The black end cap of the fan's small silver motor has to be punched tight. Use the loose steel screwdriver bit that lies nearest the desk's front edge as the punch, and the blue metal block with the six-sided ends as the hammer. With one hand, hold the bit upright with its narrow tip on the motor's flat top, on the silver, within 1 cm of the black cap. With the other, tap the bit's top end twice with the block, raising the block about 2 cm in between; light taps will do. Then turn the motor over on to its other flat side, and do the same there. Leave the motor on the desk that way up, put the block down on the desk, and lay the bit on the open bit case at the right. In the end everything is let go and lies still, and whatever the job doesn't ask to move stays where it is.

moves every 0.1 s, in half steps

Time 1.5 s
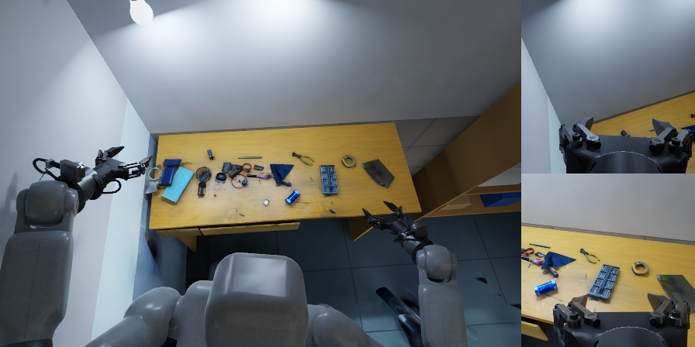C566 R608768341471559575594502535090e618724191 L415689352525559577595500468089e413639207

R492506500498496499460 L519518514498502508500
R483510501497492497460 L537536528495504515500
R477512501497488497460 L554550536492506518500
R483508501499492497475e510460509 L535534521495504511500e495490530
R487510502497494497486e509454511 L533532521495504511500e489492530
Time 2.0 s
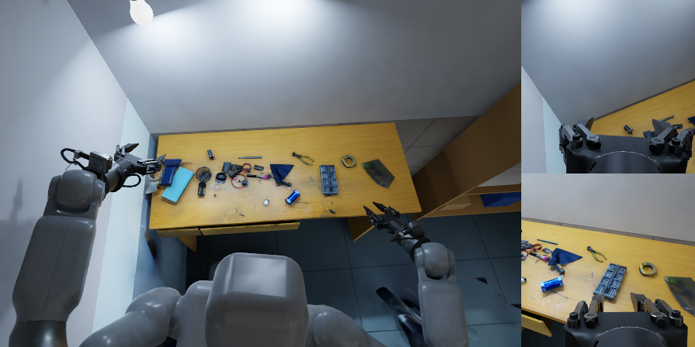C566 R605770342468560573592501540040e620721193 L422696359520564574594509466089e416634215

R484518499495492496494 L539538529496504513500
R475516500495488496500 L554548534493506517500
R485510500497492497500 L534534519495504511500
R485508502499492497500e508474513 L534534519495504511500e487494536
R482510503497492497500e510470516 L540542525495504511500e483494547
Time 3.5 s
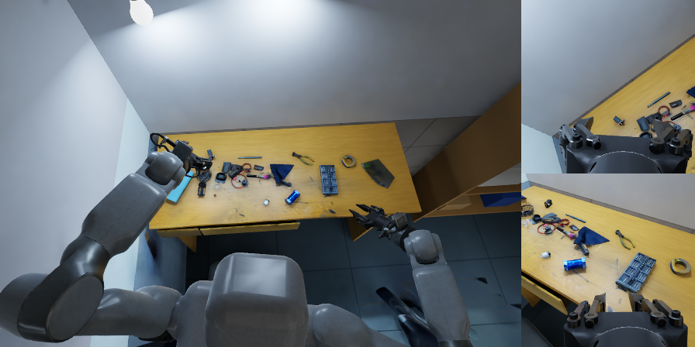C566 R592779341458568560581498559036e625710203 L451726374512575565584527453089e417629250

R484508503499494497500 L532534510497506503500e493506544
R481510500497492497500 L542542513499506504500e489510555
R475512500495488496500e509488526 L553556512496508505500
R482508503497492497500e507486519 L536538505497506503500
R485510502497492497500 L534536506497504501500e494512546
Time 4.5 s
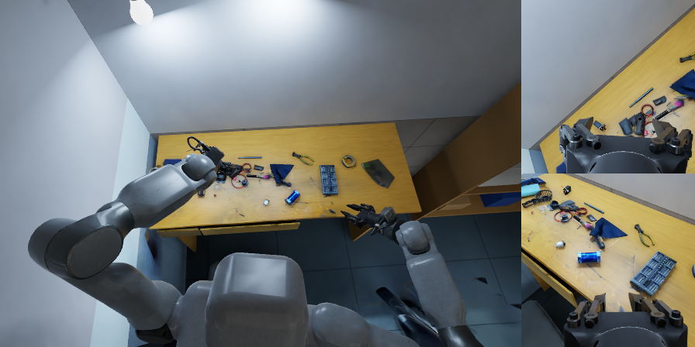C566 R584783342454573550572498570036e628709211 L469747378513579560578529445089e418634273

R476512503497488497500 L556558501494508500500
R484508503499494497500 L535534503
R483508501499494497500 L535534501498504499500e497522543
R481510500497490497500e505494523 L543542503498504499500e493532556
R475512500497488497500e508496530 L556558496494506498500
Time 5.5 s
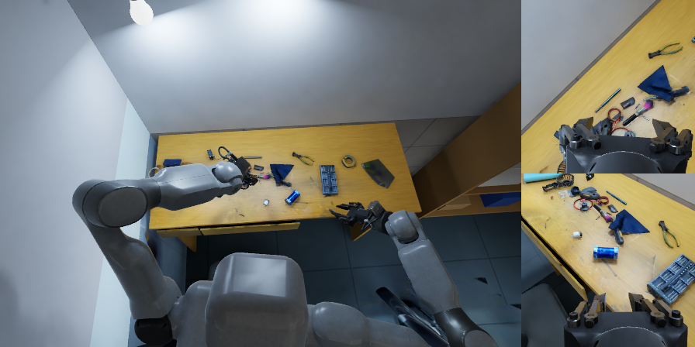C566 R576788342451578540562498579036e631711221 L489768377518582554574524437089e422647297

R482508503498492499500 L535534496496502499500e498536541
R480510502497490497500 L543540497495502496500e495548551
R476512503497490497500 L556556488494504494500
R480506502498492499500 L537532497
R483508501498492499500 L535534494496502499500e501542538
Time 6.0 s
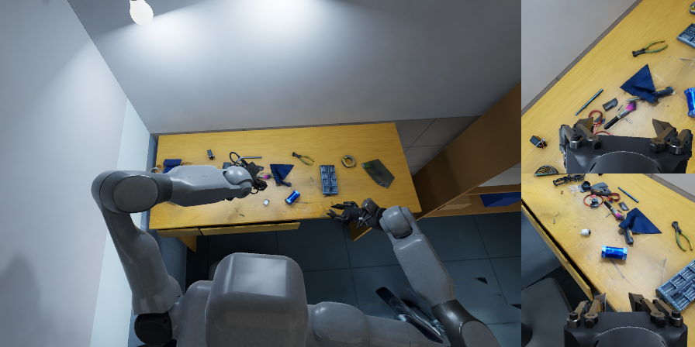C566 R571791342450579534555499583036e631713226 L499778375521584550573521435089e424656308

R480512502497490497500 L544540493495502496500e498554546
R477512501497490497500 L555550486494502494500
R474512502497488497500 L552546487494502494500
R474514502497488497500 L555548484494500494500e514558542
R474512502497488497500 L548544486493500496500e504564541
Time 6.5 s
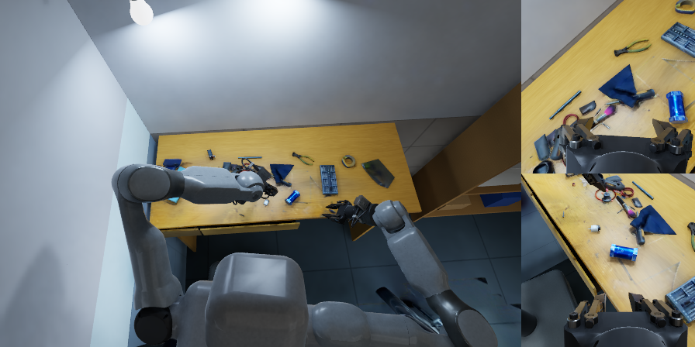C566 R566794342450582527547500588036e632715233 L512790372525585546573514433089e427669318

R475512500497488497500 L550546482492500493500
R474512502497488497500 L553544485494500492500
R476512503497490497500 L550542482494500494500
R484506503498494499500 L550542482493500496500e507570531
R493500502 L549540484494498494500e501580532
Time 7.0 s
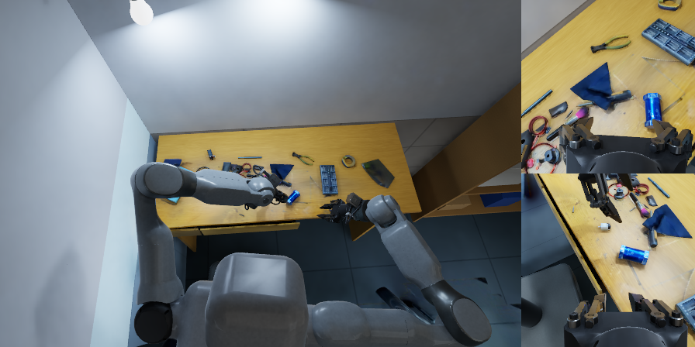C566 R562797342450584522541501591036e632717238 L524801368529586541573507432089e431682325

L548542479492498491500
L530522491495500494500
L523518493e498544512
L523518495497498497500e494554513
L525522487495498496500
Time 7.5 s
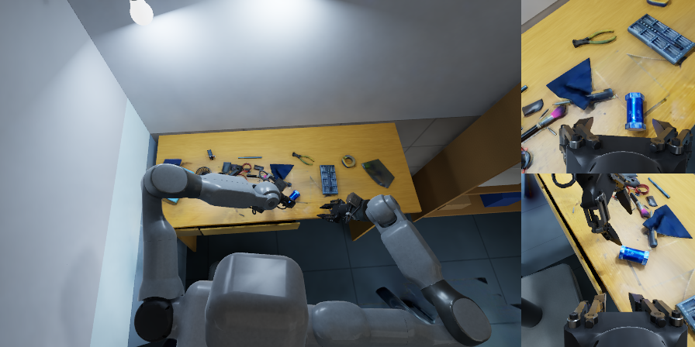C566 R562797342449583522541501591036e632717239 L531808364532587537574501433089e431694329

L520514496497498497500
L518510497e496536507
L514510496e489542507
L512510495497500497500
L511508497
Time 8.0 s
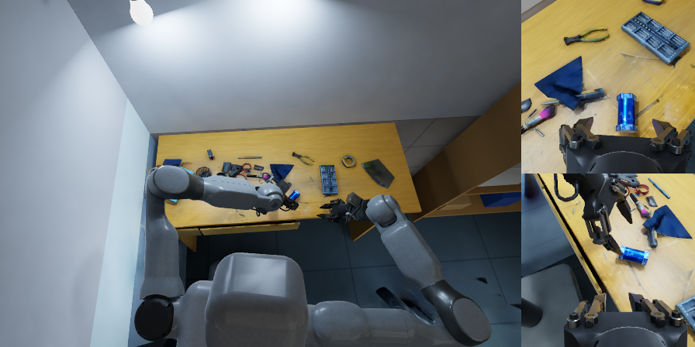C566 R561797342449583522541501591036e632717239 L534811363534587536574499433089e431702330

L511508499
L511508497e497528503
L507504498e493526502
hold
hold
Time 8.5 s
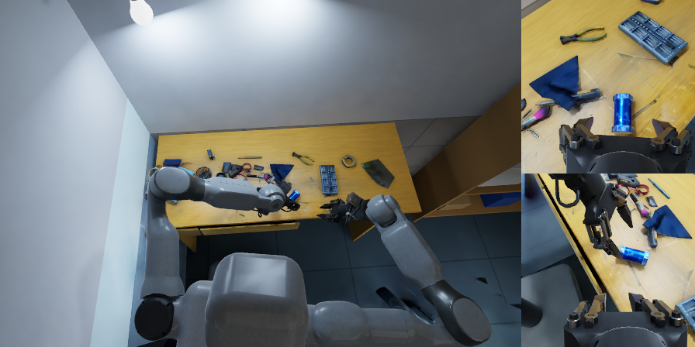C566 R561797342449583522541501591036e632717239 L536812362534587536574499433089e432706331

hold
hold
L506514508498500499477
L513526512498500499477
L513534511500500500472
L510534509500500500485
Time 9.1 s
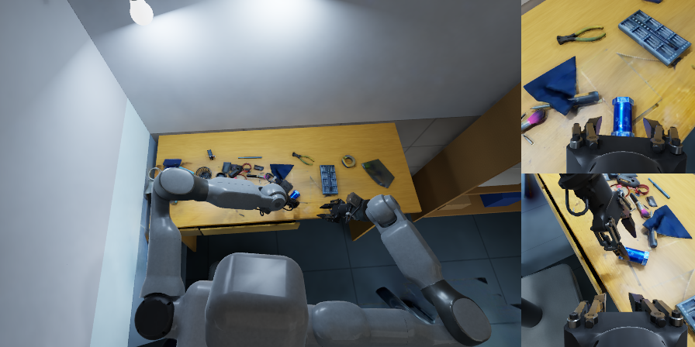C566 R561797342449583522541501591036e632717239 L538816364534587536574498433061e434709331

L508532507500500500491e504538501
L506528508e502538501
L508528502
L506524506
L506516502498500499460
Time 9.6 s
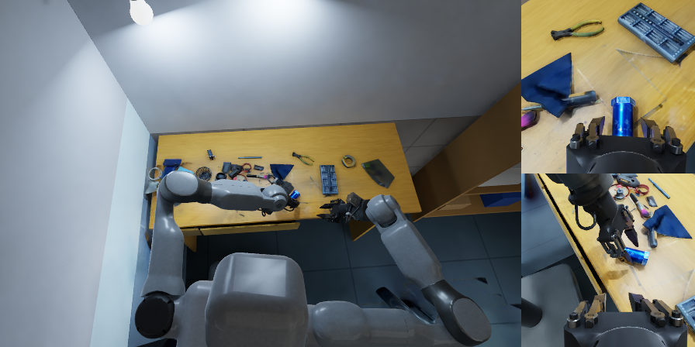C566 R561797342449583522541501591036e632717239 L540822366534587536574498433051e435715331

L500508500498500499460
L501502498500500500460
L499502497500500500469
L499502497500500500469
L499502496500502500469
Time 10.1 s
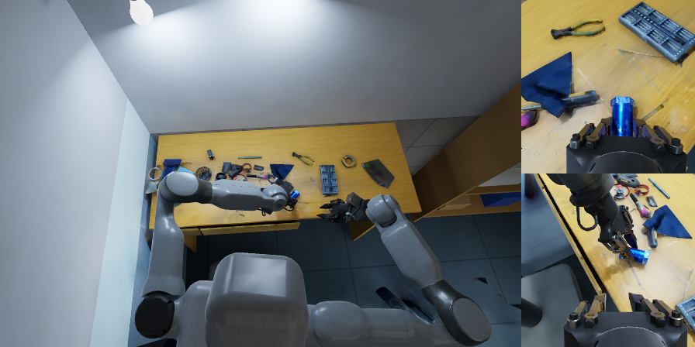C566 R561797342449583522541501591036e632717239 L540823366535587536574498433032e435715331

L501486498
L499470497
L479452506500512500490
L462440513503522499490
L452444521503522499490
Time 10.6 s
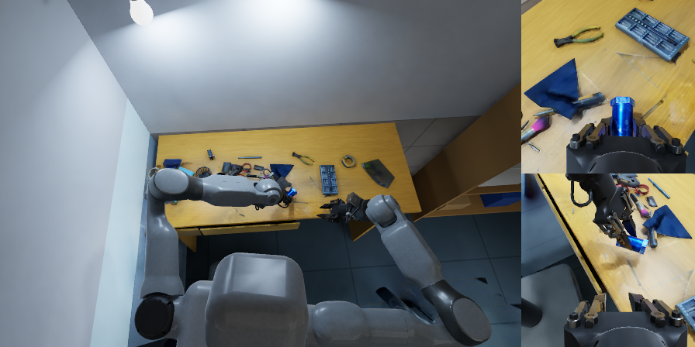C566 R561797342449583522541501591036e632717239 L536816366537587532568498427032e429710331

R470506501499500497500 L450460514500524500490
R441514502497500495500 L446468512502526501490
R422512501497498495500 L444472518502524501490e467430484
R421514498497498495500 L443478516500526500490e478426483
R420514500497496495500 L435482521504526501490
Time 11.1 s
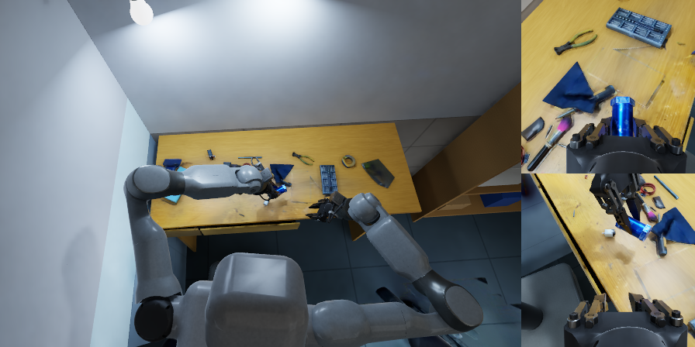C566 R548800343453586520542501591036e631719248 L522808368545587521546497412032e418695327

R423514499 L432488523504522501490
R429510501498498493500 L437490520502524501490e480456483
R429508505500498492500e477422587 L437488522500526500490e490454484
R432508504499496491500 L432490529503522503490
R430510501499496491500 L433490527502522501490
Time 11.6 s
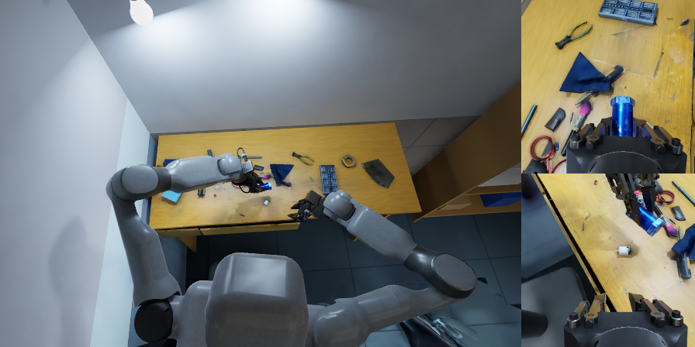C566 R532803343456588518541502591036e628708265 L508807371548587511528497404032e412688323

R429514501499498491500 L437490520503526499490
R430516495498496493500 L435490526502522501490
R430518495498496493500 L462492520502510501490e497486495
R428520496496498492500e439464588 L487492515
R428520494496496492500e433462586 L501494504
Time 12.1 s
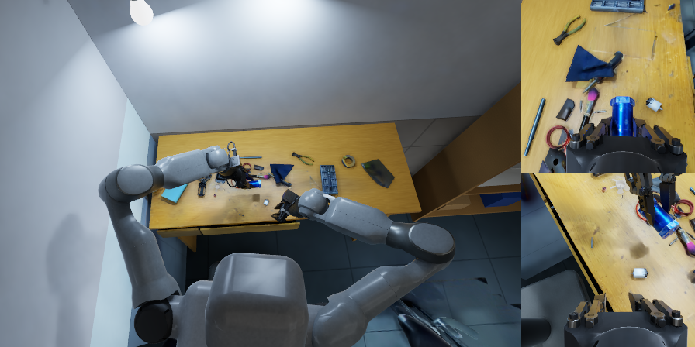C566 R513807344461590517542502591036e615699286 L497806374549587504513498401032e409686321

R431520499498496493500 L503496503
R431522499498498493500 L503496503
R436522497498498493500e427474567 L503496503
R436522497497496495500e419466565 L501496503
R445524502498496493500 L501496503
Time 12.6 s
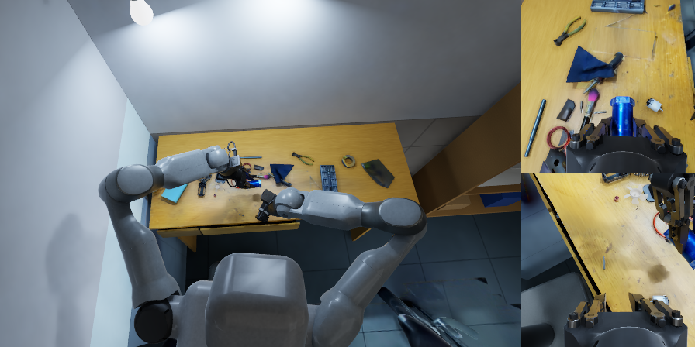C566 R497811344464592514541502591036e599693303 L497806374549587505513498401032e409685321

R451522502498498493500
R469514499e445472529
R475512499e445462523
R482514503
R481514500
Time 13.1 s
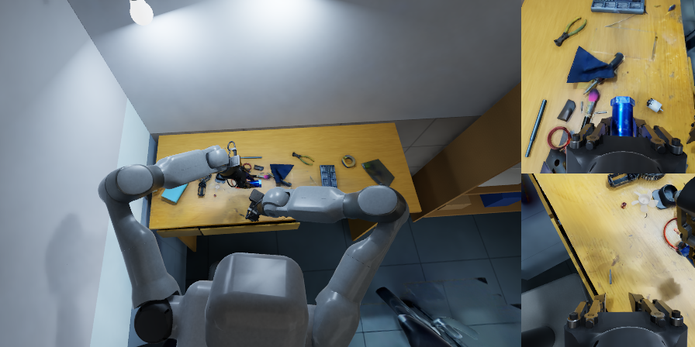C566 R490814344466593514540501591036e587689310 L497806374549587505513498401032e409685321

R484512499499500496500e448470517
R484510499e441458513
R491508503
R492508500
R490508499e464480508
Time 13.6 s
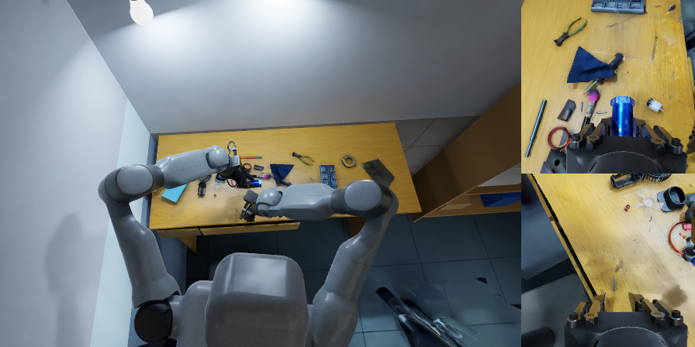C566 R485816344467593513541501591036e577684313 L497806374549587505513498401032e409685321

R487510500e458478508
R497506501
R503504499
R504502499
R503502499
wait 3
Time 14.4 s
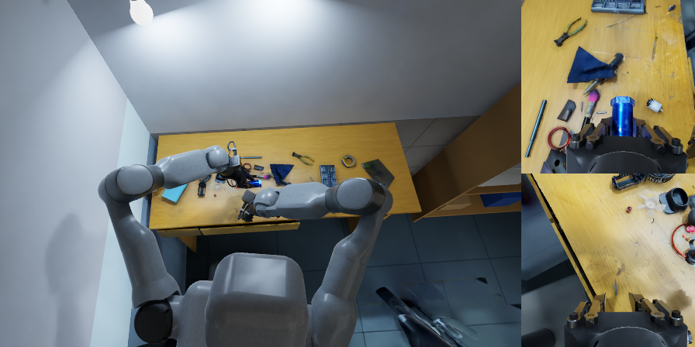C566 R484817345468594513540501591036e572681314 L497806374549587505513498401032e409685321

R493514502498500499485
R486522504498500499485
R487520500500500500490
R487518500500500500495
R489518503
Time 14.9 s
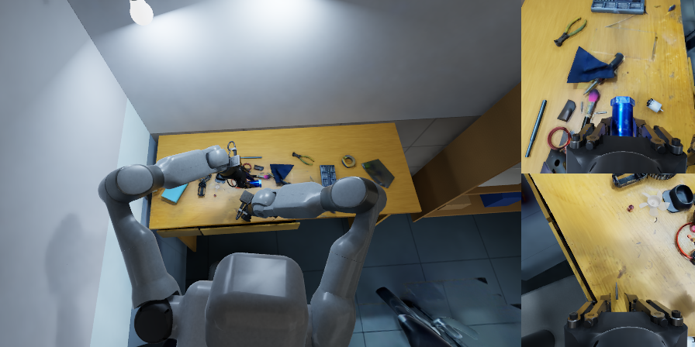C566 R482821345468594513541501591022e570684315 L497806374549587505513498401032e409685321

R489516503
R493510502
R496510501
R497512501
R497510501
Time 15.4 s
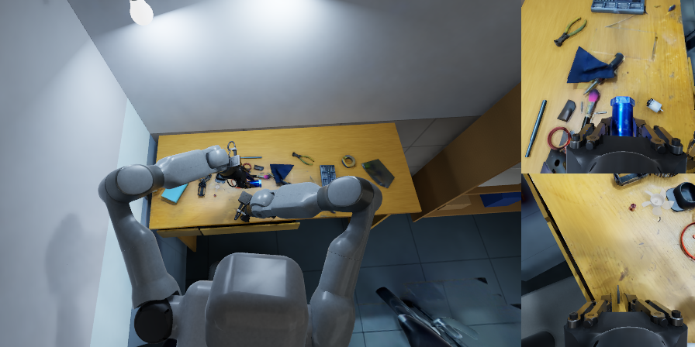C566 R481824345468594513541502591020e568686317 L497806374549587505513498401032e409685321

R499512502
R499514502
R502512501
R502506501
R502504501
R502504501
R503504499
R503504499
R503504499
R503504499
R503504499
R503508499501502498494
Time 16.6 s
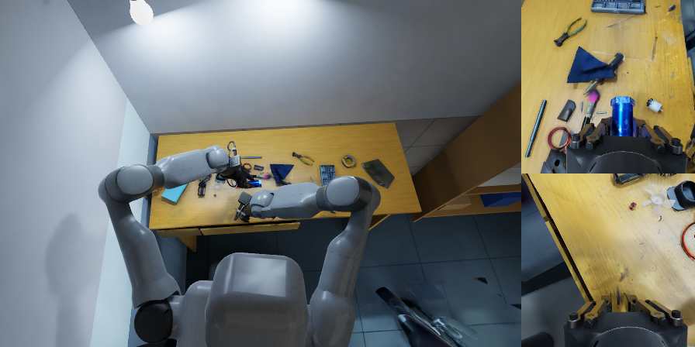C566 R480825346468594513541501591019e568687317 L497806374549587505513498401032e409685321

R503510499501502498494
R503510499500500500482
R504508499500500500485
R508506500501500498492
R508502500
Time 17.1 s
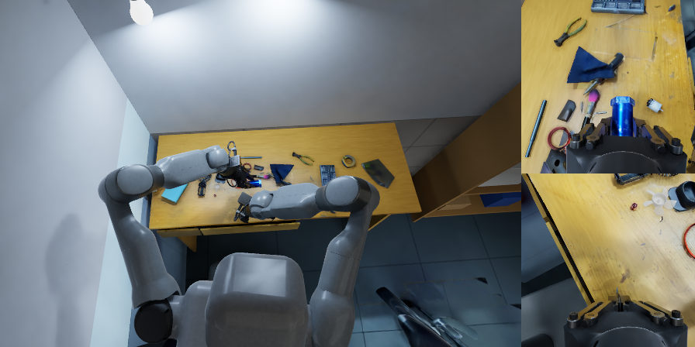C566 R480826346467594513541501591003e567687318 L497806374549587505513498401032e409685321

R508502500
R506502500
R509490499508486496498
R511478499514472494498
R507470498516464495498
R506470502518464495498
R508476502518464495498e510478488
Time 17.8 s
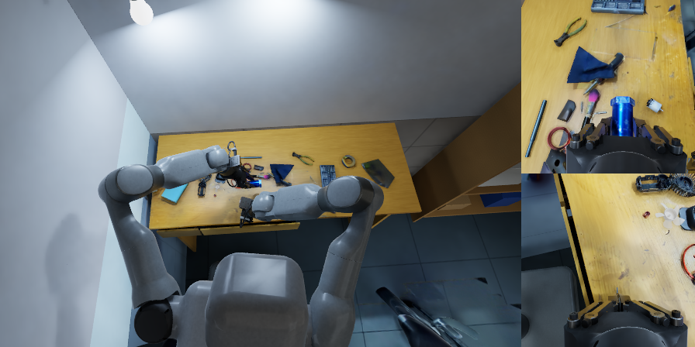C566 R482822346468593517519489598003e567682315 L497806374549587505513498401032e409685321

R508482500518464495498e512484489
R510486501516466495498
R510486501516466495498
R511488504518466495498e514488490
R512490502519466493498e519496491
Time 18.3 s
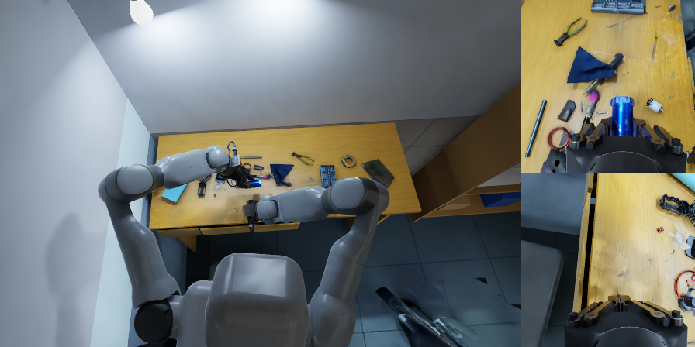C566 R484818347467591523483470594003e569677313 L497806374549587505513498401032e409685321

R513492500516466495498
R513492500516466495498
R516492503516466495498
R512492502516466495498e519496491
R514494502519466493498e523500493
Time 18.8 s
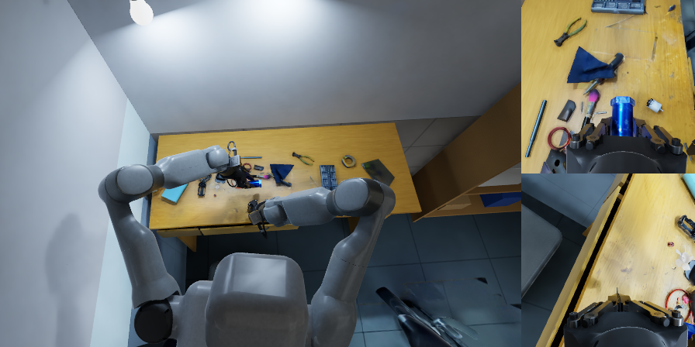C566 R487816347464589526453458578003e571674311 L497806374549587505513498401032e409685321

R512494502518466495498
R512494502516466495498
R513492506516466495498
R511492504518466495498e518496491
R513494504519466493498e522500490
